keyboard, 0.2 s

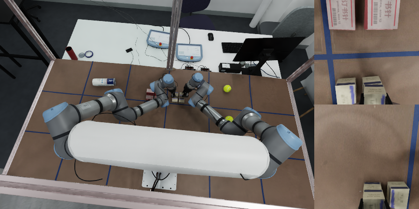R 263 1518 825, -24 97 2, -10 -1 -100, 36. L 179 1521 831, 26 96 9, 9 -12 99, 36. Camera 1573, 1 90 43, 100 -1 0

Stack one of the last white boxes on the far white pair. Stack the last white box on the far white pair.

R> z15 L> z13
